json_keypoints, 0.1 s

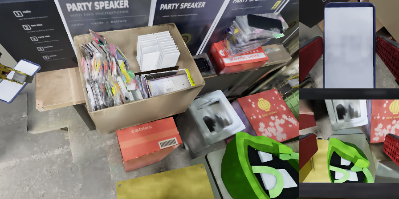R 411 -428 248, 1 -1 -100, 3 -100 1, 83. L 600 474 234, 34 -22 -91, -53 -85 1, 71. Camera 223 185 749, 40 -18 -90, -20 -97 11
{"right": {"points": [410.2, -427.0, 367.9, 409.3, -376.2, 247.7, 412.8, -479.1, 248.2]}, "left": {"points": [559.2, 500.6, 343.9, 575.9, 435.6, 234.6, 624.0, 512.5, 233.8]}}

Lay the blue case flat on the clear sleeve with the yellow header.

{"right": {"points": [410.0, -426.8, 367.9, 409.2, -376.0, 247.6, 412.8, -479.0, 248.2]}, "left": {"points": [547.4, 505.5, 398.1, 556.7, 441.1, 288.9, 611.8, 504.5, 288.5]}}
